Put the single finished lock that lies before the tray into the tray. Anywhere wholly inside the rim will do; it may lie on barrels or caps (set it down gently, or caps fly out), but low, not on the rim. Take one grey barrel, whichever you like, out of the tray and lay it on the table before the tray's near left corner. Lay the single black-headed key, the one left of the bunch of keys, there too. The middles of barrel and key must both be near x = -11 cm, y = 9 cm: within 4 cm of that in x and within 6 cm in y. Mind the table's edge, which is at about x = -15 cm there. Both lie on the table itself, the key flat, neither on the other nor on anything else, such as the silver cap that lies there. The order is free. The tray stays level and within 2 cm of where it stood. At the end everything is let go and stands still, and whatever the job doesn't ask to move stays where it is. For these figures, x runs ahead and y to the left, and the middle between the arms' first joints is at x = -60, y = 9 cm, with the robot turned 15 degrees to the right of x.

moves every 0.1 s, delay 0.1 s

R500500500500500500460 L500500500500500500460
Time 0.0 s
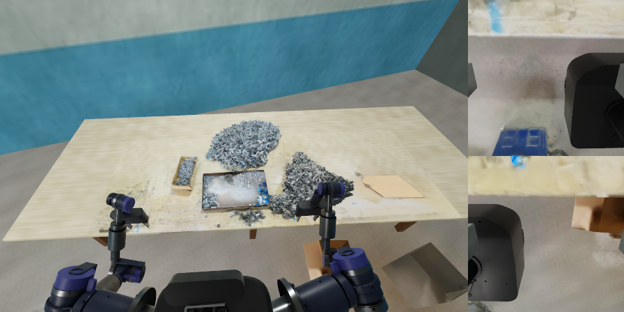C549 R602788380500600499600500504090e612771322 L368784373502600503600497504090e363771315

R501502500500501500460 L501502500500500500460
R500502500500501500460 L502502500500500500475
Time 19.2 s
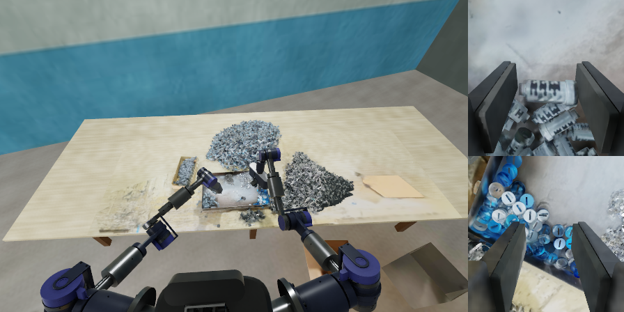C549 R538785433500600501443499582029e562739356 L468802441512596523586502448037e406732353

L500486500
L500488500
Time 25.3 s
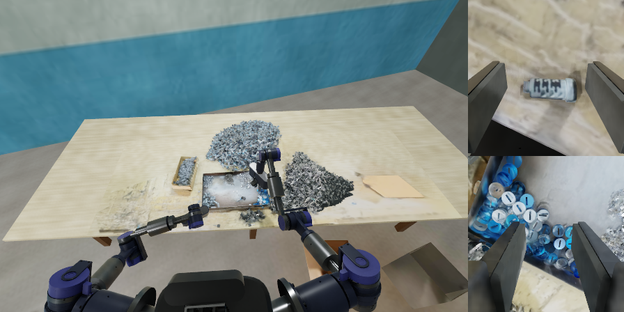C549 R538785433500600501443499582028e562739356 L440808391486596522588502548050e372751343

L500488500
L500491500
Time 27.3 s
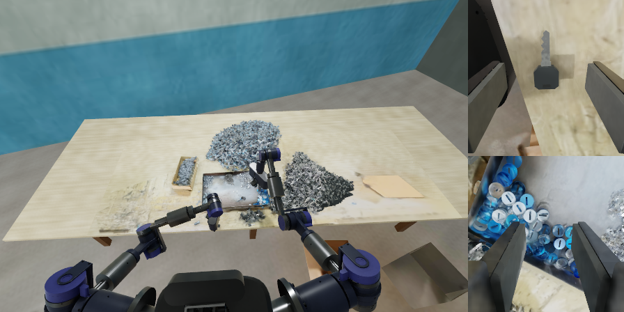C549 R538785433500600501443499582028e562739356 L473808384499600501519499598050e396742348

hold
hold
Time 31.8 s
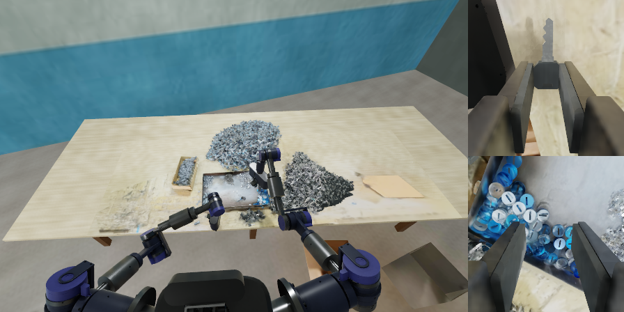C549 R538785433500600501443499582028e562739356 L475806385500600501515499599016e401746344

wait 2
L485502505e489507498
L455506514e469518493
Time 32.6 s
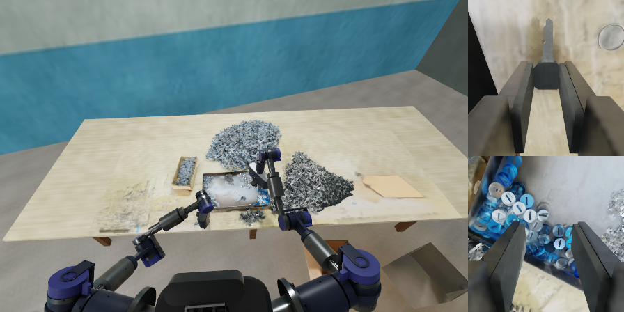C549 R538785433500600501443499582028e562739356 L459808388499600500515500599016e390752341

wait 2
L500503500
L500506500
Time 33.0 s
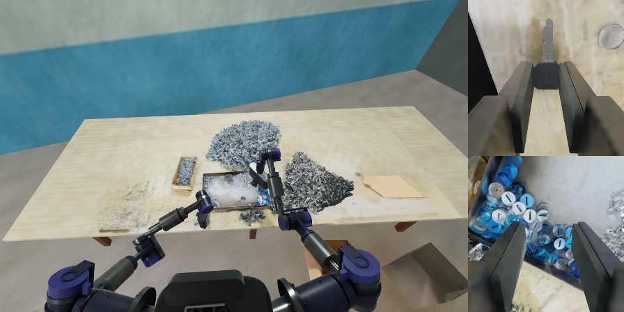C549 R538785433500600501443499582028e562739356 L459808388499600500515500599016e390752341

L500505500
L500504500
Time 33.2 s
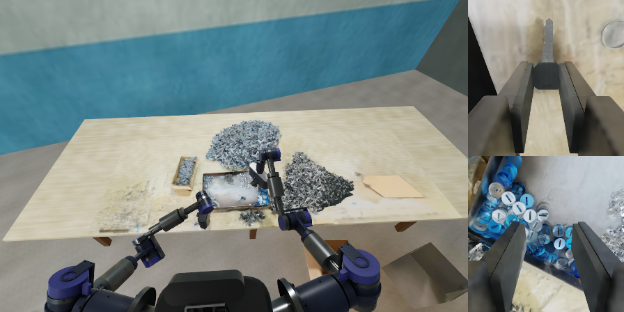C549 R538785433500600501443499582028e562739356 L459809388500600500515500599016e390752341

L500504500
L500502500500500500514
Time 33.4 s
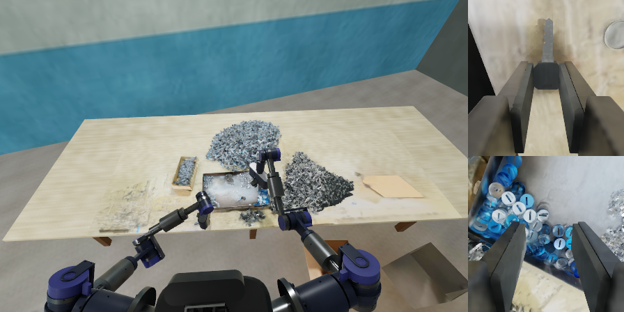C549 R538785433500600501443499582028e562739356 L459810388500600500515500599016e390752341

L500500500500500500513
hold
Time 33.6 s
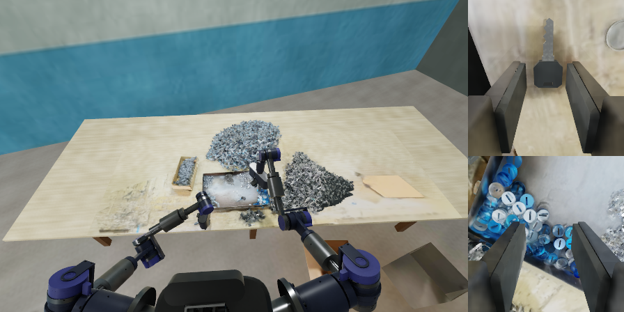C549 R538785433500600501443499582028e562739356 L459811388499600500515500599025e390752340

hold
hold
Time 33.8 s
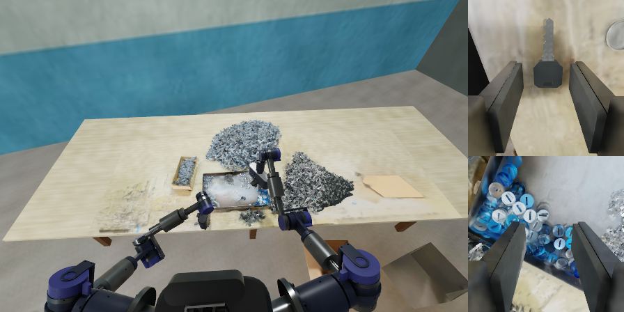C549 R538785433500600501443499582028e562739356 L459811388499600500515500599029e390752340

hold
L500494500
L500488500
L500486500
L500492500
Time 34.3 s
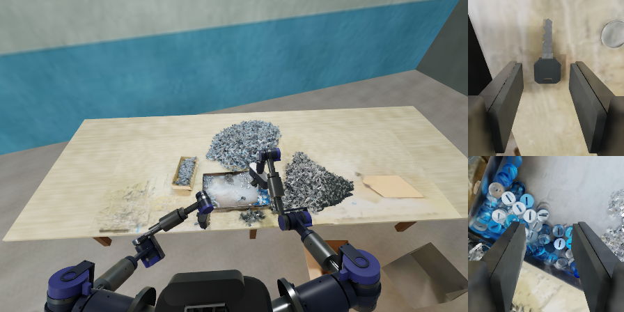C549 R538785433500600501443499582028e562739356 L459808388499600500516500599029e390752341

hold
hold
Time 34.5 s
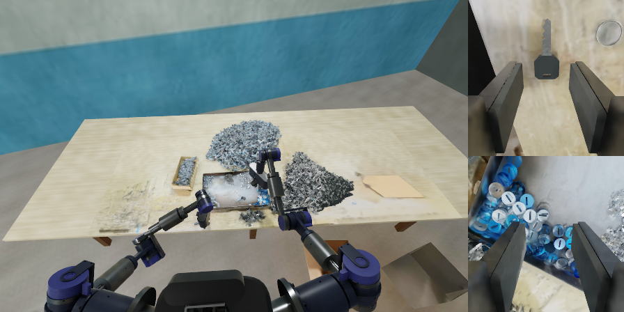C549 R538785433500600501443499582028e562739356 L459807388499600500516500599029e390752341

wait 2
L494494499e494501501
L476478495499500499500e480501502
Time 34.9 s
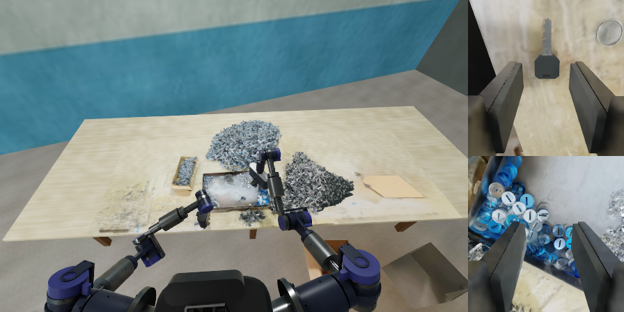C549 R538785433500600501443499582028e562739356 L459807388500600500516500599029e390752341

L454461491498499499500e464502504
L438450489e455501504
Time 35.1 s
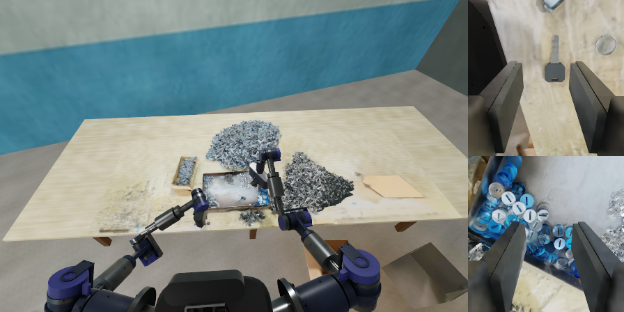C549 R538785433500600501443499582028e562739356 L455802387501600500516500599029e387752342

L430450486e452500501
L437458487502501501500e458499500
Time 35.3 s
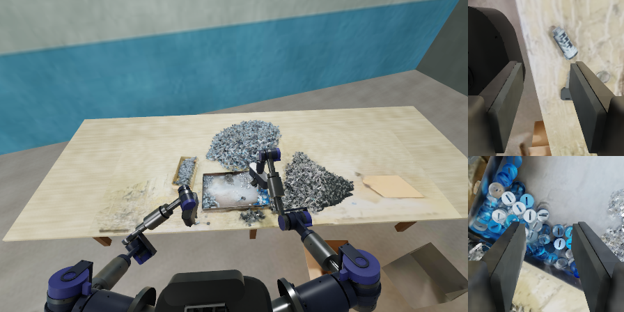C549 R538785433500600501443499582028e562739356 L439788383501600499515501599029e375752342

L458473491e473498499
L483490497e489499499
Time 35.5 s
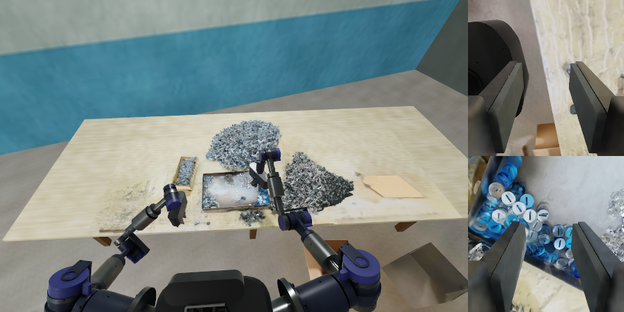C549 R538785433500600501443499582028e562739356 L428781380500600500516500599029e368751342

L496499500
hold
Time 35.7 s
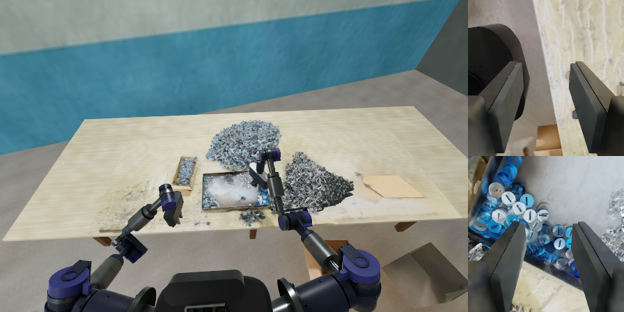C549 R538785433500600501443499582028e562739356 L424779379499600500516500599029e366751342

hold
hold
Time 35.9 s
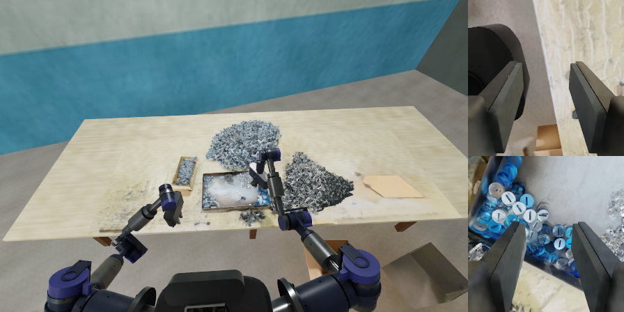C549 R538785433500600501443499582028e562739356 L424779379499600500516500599029e366751342

hold
hold
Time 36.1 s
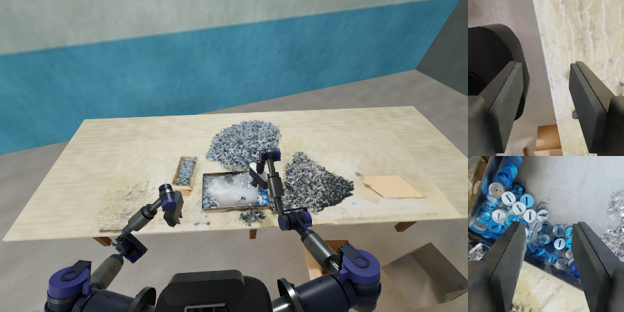C549 R538785433500600501443499582028e562739356 L424779379499600500516500599029e366751342

hold
hold
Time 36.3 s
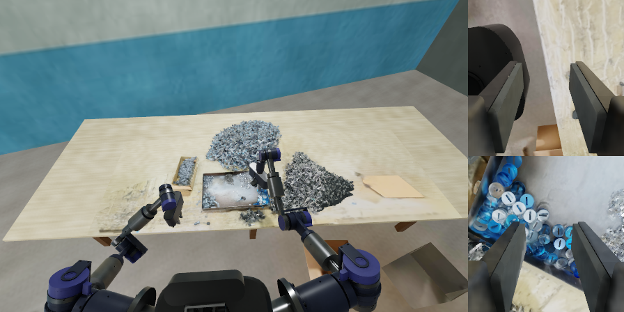C549 R538785433500600501443499582028e562739356 L424779379499600500516500599029e366751342

hold
hold
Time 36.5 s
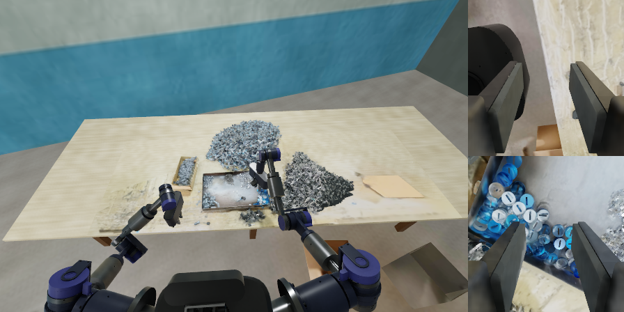C549 R538785433500600501443499582028e562739356 L424779379499600500516500599029e366751342

hold
hold
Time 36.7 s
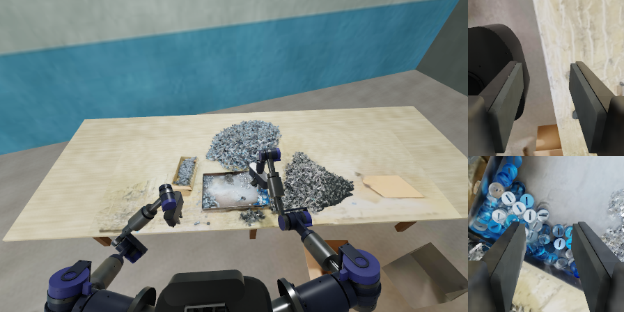C549 R538785433500600501443499582028e562739356 L424779379499600500516500599029e366751342

hold
hold
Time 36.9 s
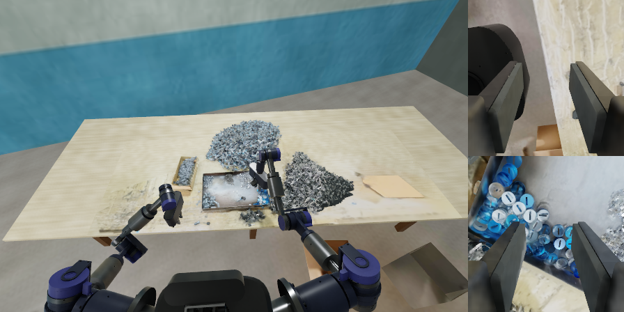C549 R538785433500600501443499582028e562739356 L424779379499600500516500599029e366751342

done
